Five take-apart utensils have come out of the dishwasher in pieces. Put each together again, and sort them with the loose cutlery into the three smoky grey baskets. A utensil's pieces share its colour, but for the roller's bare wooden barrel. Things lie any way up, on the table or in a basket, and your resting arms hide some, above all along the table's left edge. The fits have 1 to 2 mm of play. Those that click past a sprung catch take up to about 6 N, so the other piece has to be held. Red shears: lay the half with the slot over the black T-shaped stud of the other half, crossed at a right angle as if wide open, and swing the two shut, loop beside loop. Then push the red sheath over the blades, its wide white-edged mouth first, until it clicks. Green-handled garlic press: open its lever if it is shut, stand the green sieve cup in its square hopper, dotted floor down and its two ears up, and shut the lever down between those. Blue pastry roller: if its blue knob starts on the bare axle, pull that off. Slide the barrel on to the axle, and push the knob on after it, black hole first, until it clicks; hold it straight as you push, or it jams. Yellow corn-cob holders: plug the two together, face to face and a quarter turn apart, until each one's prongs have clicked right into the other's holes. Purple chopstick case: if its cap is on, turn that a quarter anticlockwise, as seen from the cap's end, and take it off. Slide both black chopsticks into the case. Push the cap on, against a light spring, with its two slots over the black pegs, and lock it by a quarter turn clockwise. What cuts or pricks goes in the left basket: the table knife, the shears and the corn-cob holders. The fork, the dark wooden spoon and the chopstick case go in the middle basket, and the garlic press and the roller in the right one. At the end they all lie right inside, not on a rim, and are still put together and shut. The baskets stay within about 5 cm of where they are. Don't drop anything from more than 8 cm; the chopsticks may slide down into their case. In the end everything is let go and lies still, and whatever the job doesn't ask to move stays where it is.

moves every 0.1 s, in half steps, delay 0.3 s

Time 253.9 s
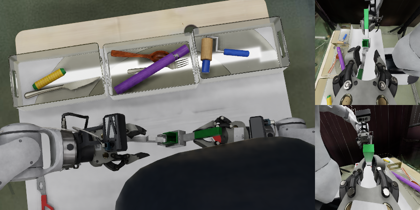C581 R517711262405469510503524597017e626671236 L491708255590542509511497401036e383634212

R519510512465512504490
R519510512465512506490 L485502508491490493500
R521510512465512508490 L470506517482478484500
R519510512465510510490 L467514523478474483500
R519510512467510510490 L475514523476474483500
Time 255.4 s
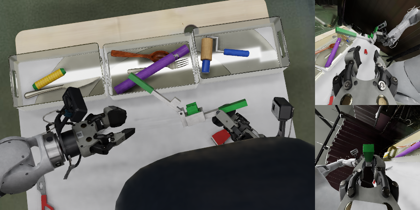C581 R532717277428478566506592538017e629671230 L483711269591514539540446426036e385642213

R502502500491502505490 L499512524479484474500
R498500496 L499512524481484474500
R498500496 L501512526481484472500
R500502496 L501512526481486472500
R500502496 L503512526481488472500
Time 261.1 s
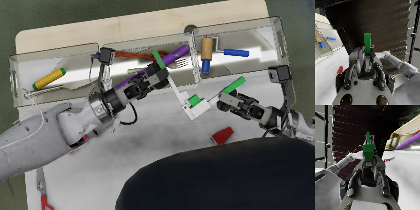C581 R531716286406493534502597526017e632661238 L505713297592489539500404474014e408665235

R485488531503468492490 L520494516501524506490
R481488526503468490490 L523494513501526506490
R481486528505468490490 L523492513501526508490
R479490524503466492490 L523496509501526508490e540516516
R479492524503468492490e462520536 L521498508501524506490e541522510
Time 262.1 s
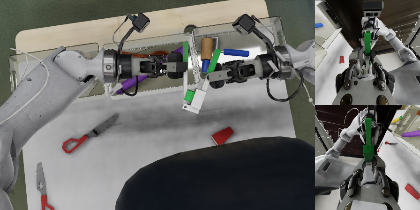C581 R523714294402507480502596527017e619662254 L515712299600501495500404473014e424667245

R487492513500486496490e470514517 L512496505500508502490
R487494511500484496490e466518518 L514498503500512502490
R489496509502492500490 L510498505500508502490
R493496507 L503498506
R496494504 L504496500
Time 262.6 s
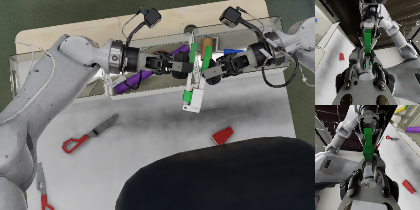C581 R521713295407512466502596528017e614664258 L518712299599505484500404472014e430668247

R496494504 L506496501
R496494504 L506496501
R496494504 L506496501
R496494502 L506496501
R496494502 L506496501
R496494502 L504498498
R496494502 L504498498
R496494502 L504498500
R496496502 L504498500
R496496502 L506498499
R496496502 L506498499
R496496502 L504496498
R496494502 L504496498500500498519
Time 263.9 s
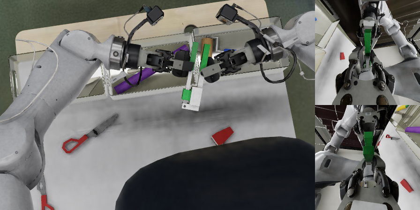C581 R521713296407512466502596528017e612665259 L518712299599505484500404472013e433668248

R496494502 L504498498500500498519
R498496502 L504498498500500498515
hold
hold
hold
hold
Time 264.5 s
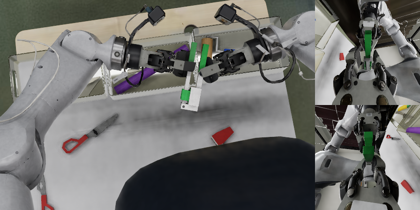C581 R520713296407511466501596528017e612665259 L519712299599504484500404472031e432668248

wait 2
L473500505
L447498510
L432510499499498510500
L434520481498498518500
L448518476498500516500
R510508505507496491490 L461516474496500516500
R519516508514492481490 L463522466496500518500e443488470
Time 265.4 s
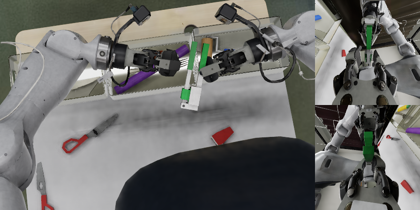C581 R520713296407511466501596528017e612664259 L506714298598511485506404473031e424666245

R527520515521490476490 L458524461498500520500e441488465
R528524517523490474490 L460522463498498518500
R528522517523490472490 L460522463496498520500
R531522515525488473490 L458524461496498520500
R530522517525488473490 L458524461498498520500
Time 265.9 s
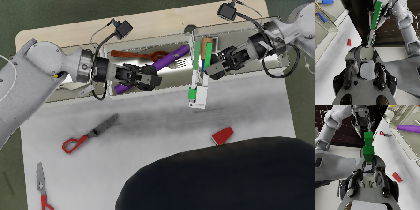C581 R526718299414534463516589544017e613660261 L496720289595526486523406476031e410661239

R530524517523488472490 L458526461498500520500
R528522517523486472490 L458522463498500520500
R528522517523486472490 L457524465496498520500
R528522517521484472490 L458524463496498520500
R529524515519484472490 L460524461498498522500
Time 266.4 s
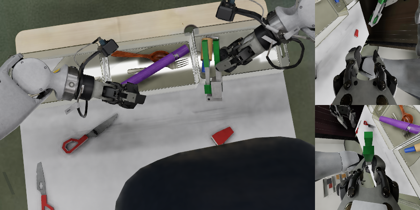C581 R534725303431563464531570564017e613654263 L485726280589543487540411479031e399656231

R527524515519482470490 L460522463498496520500
R527524513519482470490 L458522463498496520500
R527522513519482472490 L458526461498498520500
R529524513517480472490 L460522463498498520500
R529524515517480470490 L458524463498496520500
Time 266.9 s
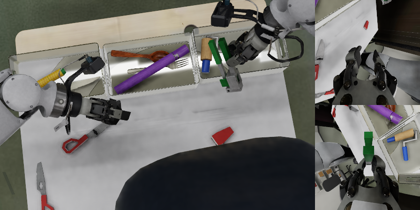C581 R542731307454583469536550579017e611650266 L476732272581557488555418483031e393651225

R527524515515480469490 L458522463498496520500
R527524513513480469490 L458524461498496520500
R529526515513480469490 L460522463500496518500
R529526515513478469490 L460524463498496520500
R529524515513478469490 L460524463498496520500
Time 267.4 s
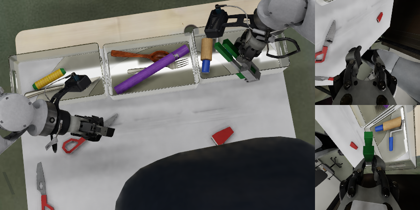C581 R550738311483596477531528591017e607648269 L465738263570570490569429487031e388647217

R529524513511478469490e462484520 L460522463500496518500
R531524513510480467490e457484522 L458524461500494520500
R534524520512478465490 L458524461498494520500
R530524517510478467490 L460524459498496518500
R527540513507480469490 L460526461498496518500
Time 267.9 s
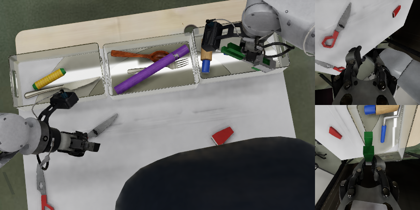C581 R560745316517598489517508598017e598648273 L454746253555583493582444491031e384643209

R525556511507482473490 L460524459498494520500
R514570500504490484490e451528507 L460524461500494520500
R505576494501498494490e456532501 L462522462500494518500
R504548498 L477514473499496510500
R502550496 L477516473499498510500
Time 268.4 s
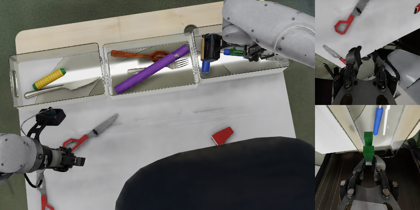C581 R565757319537593498505500600017e588652276 L443752244540591495591460496031e382640203

R500564500 L465522468500496516500
R503560492 L458526457500494520500
R503544492 L460524457500494518500
R502524498 L479514474499496510500
R502510498500498498514 L480512478499496510500
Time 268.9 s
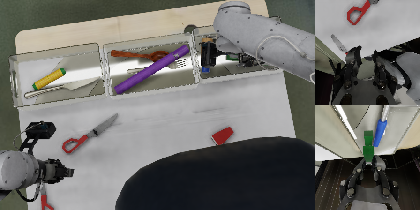C581 R565770319538593498505500600017e581658275 L434757237527596497596473500031e381639199

R502504496500498498512 L476514479501496512500
R502504496500498500510 L477514473499498510500
R504504498 L486508482499498506500
R506502499 L487508487501498506500
R504502498 L487508487501498506500
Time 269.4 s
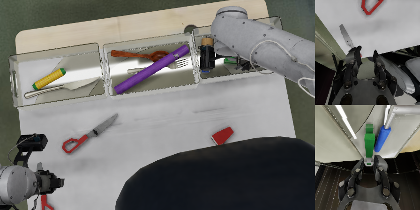C581 R565771319538593499504500600028e579661274 L429761232519598498598481503031e381639196

L490508485499498506500
L489506487
L491506487500500504500
L489506489499498506500
L491506489
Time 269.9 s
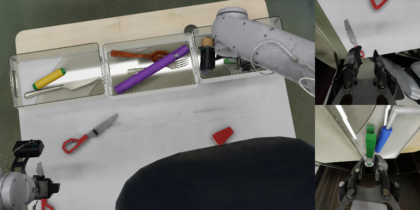C581 R565772319538593499504500600028e579661274 L426762229514599499599486504031e381639195

L495504493
L496502496
L496500498
hold
hold
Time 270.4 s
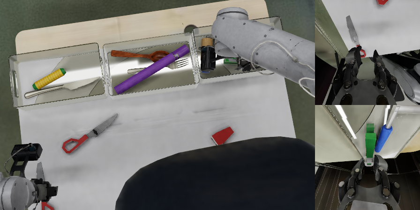C581 R566772319538592499504500600028e579661274 L425763228513599499599488505031e381639194

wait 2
R500478500 L485508486501498508500
R500460500 L473516475500496514500
R501466506 L482512476499498510500
R499470506 L489508487499498506500
R500468502 L489506491499498506500
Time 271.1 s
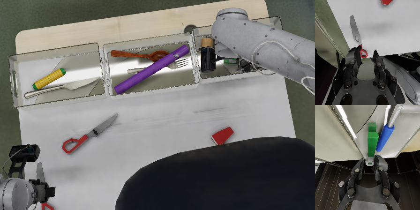C581 R566768318538592499503500600028e580659275 L422765226507600500600493507031e381639194

R497466506 L489508489
R499472506 L493506491502500504500
R500482504 L494504495
R500484504 L497504494500498502500
R500484502 L493506493
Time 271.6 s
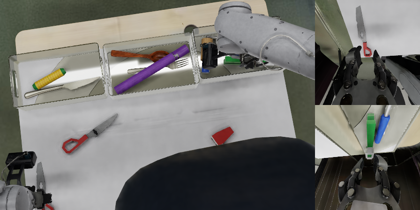C581 R566762318538592499503500600028e584654276 L419766223502600500600498508031e381639193

R500482504 L491506491500498504500
R500482504 L491506491
R498482504 L493504493500498504500
R498488502e495484506 L494504495
R500494502e493488505
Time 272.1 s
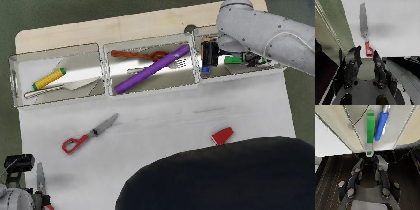C581 R566758318538592499503500600028e586652276 L417767221499600500600501509031e381639193

R502496504
R498496504
R498496504
R498496504
hold
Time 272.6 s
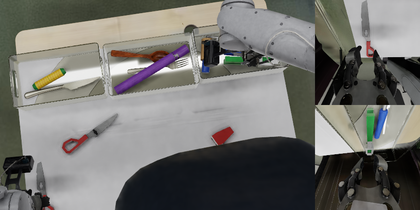C581 R566757319538592499504500600028e586650277 L417768221499600500600501510031e381640194

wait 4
L502518500
L502534500502502502500
L502532498
L500526496
L500524498
L502522498
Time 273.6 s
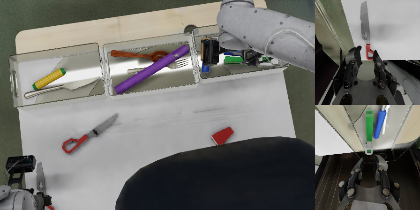C581 R566757319538592499504500600028e586650277 L417773221497600501600502509031e382643197

L502518500
L500512500
L500510500
L502512500
L502514502
